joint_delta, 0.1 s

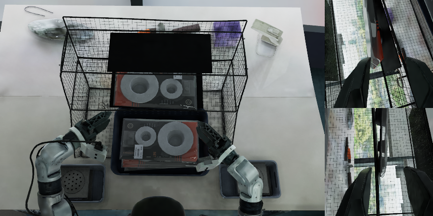R joints -20 -29 -18 -19 -28 -32 42, 328 -112 231, 75 66 3, 1 -5 100, 39. L joints -43 55 10 7 10 -42 -60, 353 153 246, 65 -71 -27, -14 24 -96, 40. Camera -1 4 1147, 39 -1 -92, -1 -100 1

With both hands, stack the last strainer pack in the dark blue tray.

R480496504525488495492501 L466495488550526482512499
